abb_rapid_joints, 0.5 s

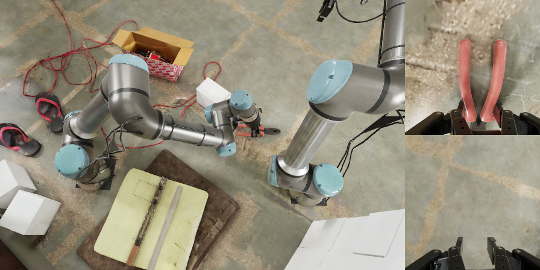R joints 80 -71 61 -80 -90 -83, 640 -453 362, 0 0 -100, -96 29 0, 42. L joints 11 -48 89 -156 -94 9, 264 -268 14, 1 -42 -91, 100 2 0, 49. Camera -221 -20 1099, 38 2 -93, 7 -100 1
T_ROB_R: MoveAbsJ [80.1,-70.7,61.3,-80.4,-89.9,-82.9], vmax, fine, tool0;
T_ROB_R: g_MoveTo 42.1;
T_ROB_L: MoveAbsJ [11.4,-47.6,89.3,-156.2,-94.4,9.2], vmax, fine, tool0;
T_ROB_L: g_MoveTo 49.5;

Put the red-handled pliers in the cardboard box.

T_ROB_R: g_MoveTo 41.6;
T_ROB_L: MoveAbsJ [11.1,-58.9,94.5,-150.1,-94.1,8.7], vmax, fine, tool0;
T_ROB_L: g_MoveTo 9.0;
